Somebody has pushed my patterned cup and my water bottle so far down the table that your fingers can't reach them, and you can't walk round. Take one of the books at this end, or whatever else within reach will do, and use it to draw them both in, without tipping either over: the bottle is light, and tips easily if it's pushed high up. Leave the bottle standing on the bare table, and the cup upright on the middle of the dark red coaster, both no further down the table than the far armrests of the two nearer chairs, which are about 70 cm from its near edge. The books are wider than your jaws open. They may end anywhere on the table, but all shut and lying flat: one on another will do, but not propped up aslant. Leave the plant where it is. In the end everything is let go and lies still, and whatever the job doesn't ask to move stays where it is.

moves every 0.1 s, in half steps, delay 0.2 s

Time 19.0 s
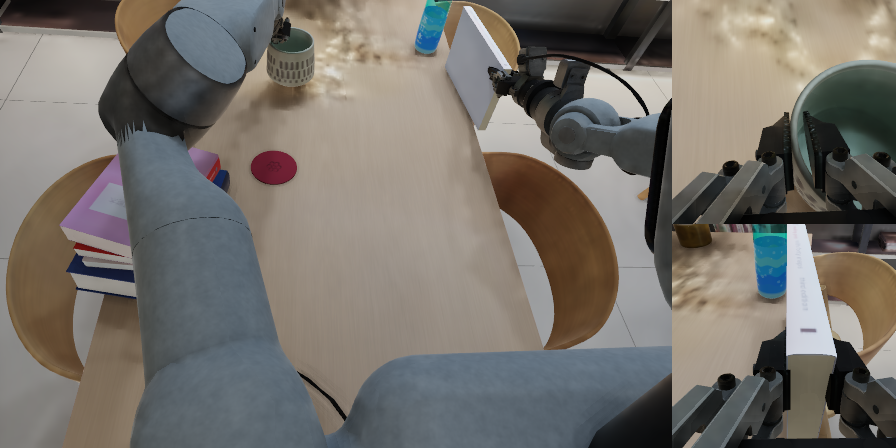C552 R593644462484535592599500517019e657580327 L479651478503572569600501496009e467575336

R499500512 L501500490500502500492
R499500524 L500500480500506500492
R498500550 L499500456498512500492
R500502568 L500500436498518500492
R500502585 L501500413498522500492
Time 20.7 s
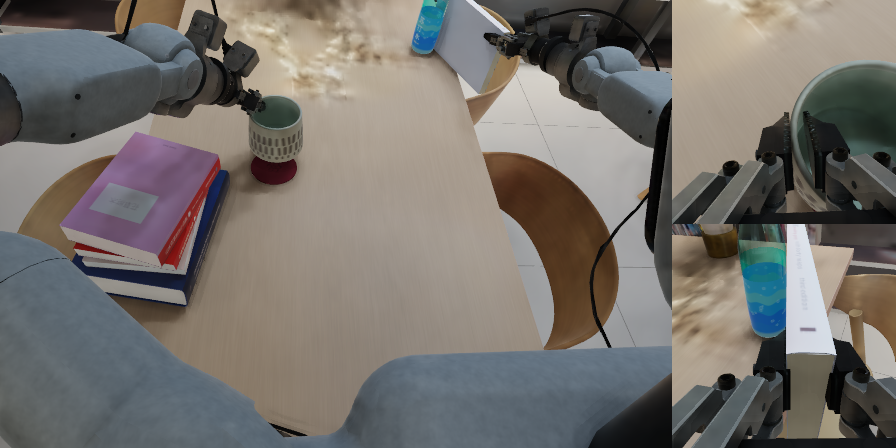C552 R596644493458535584590505543019e632593343 L479653426533572560587501451009e426560301

R440502477500480500490 L502524482e489520493
R433500470500478500490 L503520490
R426500465500476500490 L503518494
R426498461500474502490 L500514498
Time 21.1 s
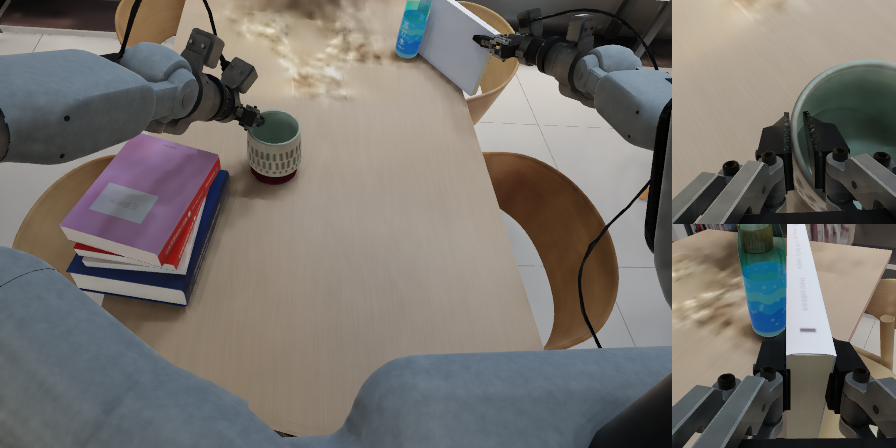C552 R588644490447535577583505555019e627595344 L479657421534573560586500450009e424562299

R429498459500474502490 L500512498
R435500458500474500490 L500506500
R441502456498476500490 L500504500
R441500452498474500490 L500506500
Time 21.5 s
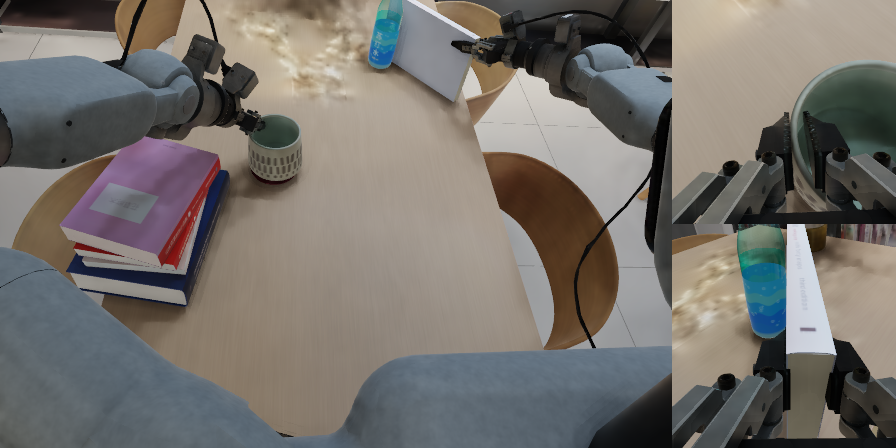C552 R574644482434534567572505569019e626595344 L479659421535572559586500449009e424563299

R440500450500474500490 L500506498
R445500455500476502490 L500504498
R455500458498480502490 L500504498
R467500470500486500490e496490503 L500504498
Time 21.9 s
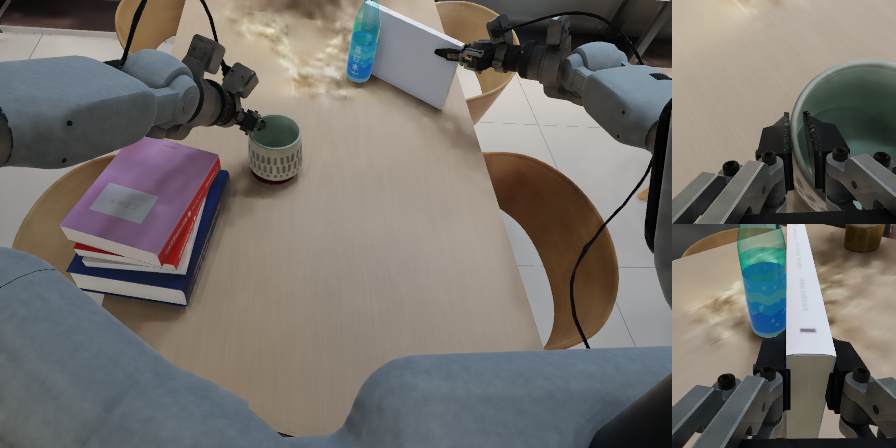C552 R564644473424535555560505580019e624595345 L479659421535572560586500450009e424563299

R478500479500492500490 L500504498
R487500488 L500504498
R493500493 L500504498
R497500496 L498504498
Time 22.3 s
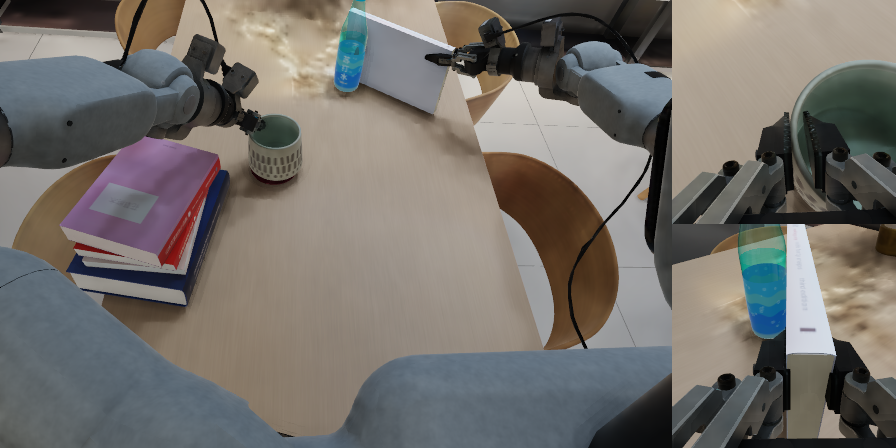C552 R559644468420534548553504585019e623594345 L479659421535572560586500449009e424563299

R497500496 L498504498
R496500498 L500504498
L500504498
L498504498
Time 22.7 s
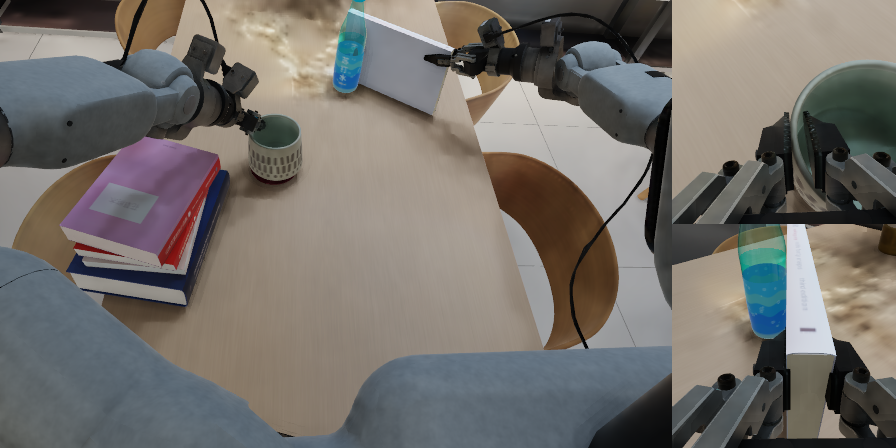C552 R559644467419534548553505585019e624593345 L479659421535572560586500449009e424563299

L498504498
L500504498
R506502501 L500504498500502500504
R514502502502500498490 L498504498
R536500500506502497490 L498504498498500500514
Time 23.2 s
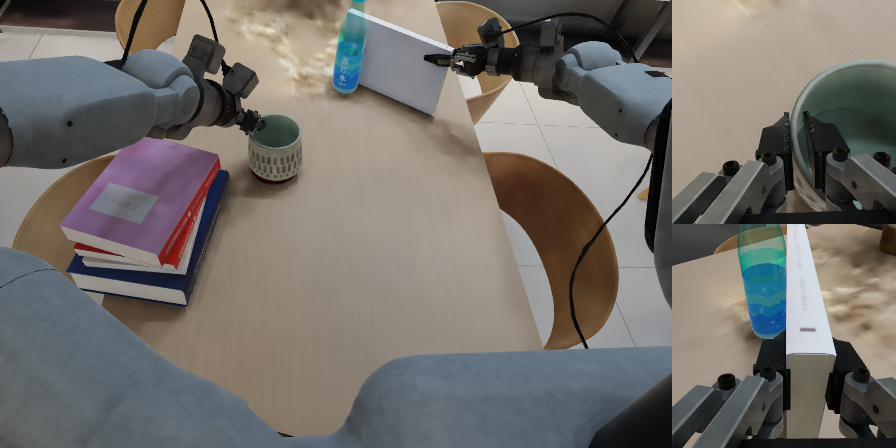C552 R558644467419534547552505585019e625593345 L479659421535572560586501449009e424563299

R555500497509504495490 L498504498498500500513
R575498481511504491490 L498502498498500500530
R575494463513502490490 L496500498500500500522
R558494435518496488490 L495486491500500500515
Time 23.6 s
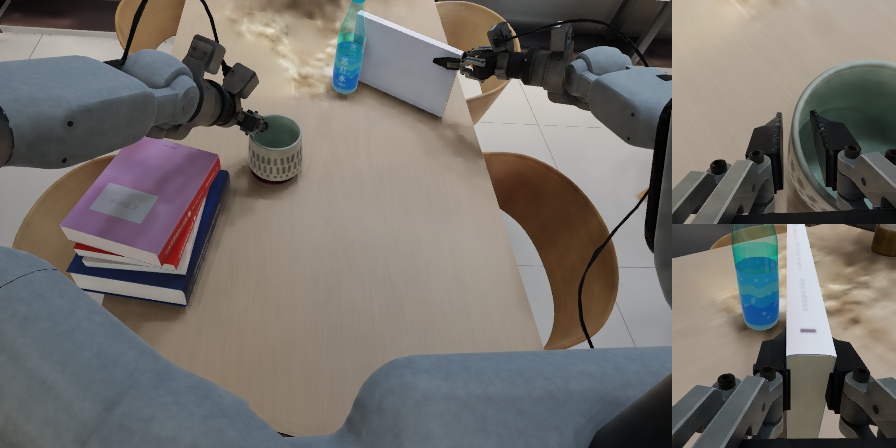C552 R565644466420534550553500585019e630591343 L479659421535572559586500449022e424563299

R541496416522492487490 L492472485500500500505
R513502395528484483490 L491450479
R498504383534480482490 L487438474
R487504375537480480490 L496434485
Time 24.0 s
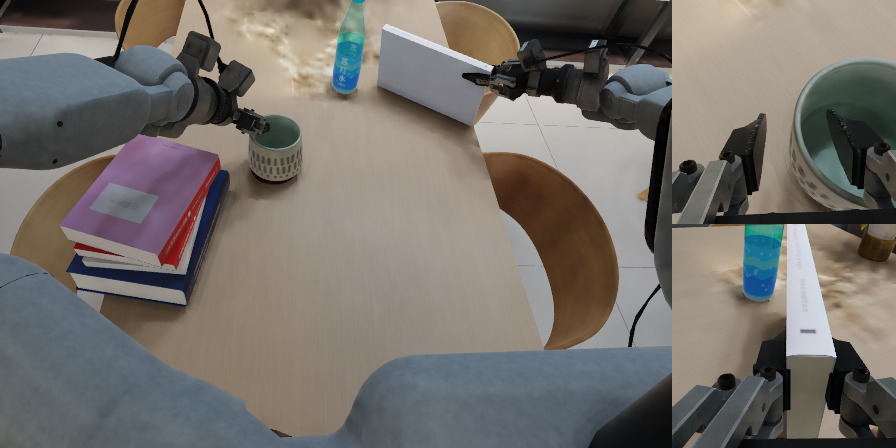C552 R578644454423534553550481584019e648581334 L478656419535573559586500449040e422562296

R485504375539480481490 L504436497504498499500
R481506373539478481490 L529454524509496495507e501498504
R483508375539480481490e566502425 L544468548511494495507
R485508377538480483490e569518418 L562488566511494493511
